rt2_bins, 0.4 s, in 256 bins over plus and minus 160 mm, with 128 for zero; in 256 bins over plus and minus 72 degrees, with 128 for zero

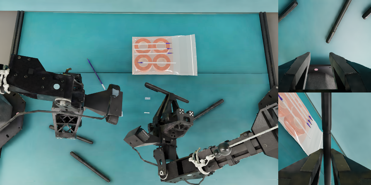R 35 -75 112, 99 -2 -13, 10 -48 87, 9. L -17 187 146, 1 19 -98, -100 2 -1, 25. Camera -167 7 801, 30 0 -95, 1 -100 0

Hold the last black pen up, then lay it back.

0 93 180 118 128 114 134 255 129 105 137 137 128 127 145
